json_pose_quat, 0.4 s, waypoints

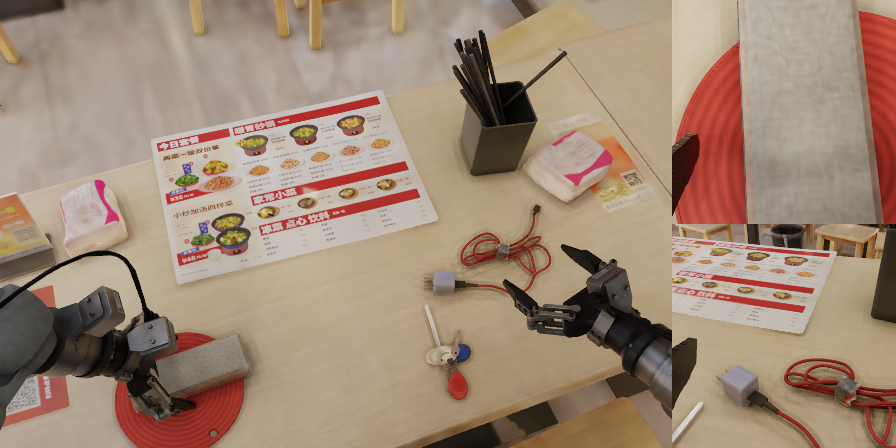R 416 -341 146, 92 23 -30, 24 -97 -1, 100. L 473 134 20, 2 -48 -88, -100 -3 0, 100. Camera 62 59 959, 51 -18 -84, -33 -94 0
{"right": {"position": [0.416, -0.341, 0.146], "rotation": [0.076, -0.801, -0.095, -0.586], "gripper": 0.100}, "left": {"position": [0.473, 0.134, 0.020], "rotation": [0.173, 0.694, -0.675, 0.180], "gripper": 0.100}}

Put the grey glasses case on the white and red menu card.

{"left": {"position": [0.473, 0.133, 0.019], "rotation": [0.172, 0.697, -0.673, 0.181], "gripper": 0.044}}
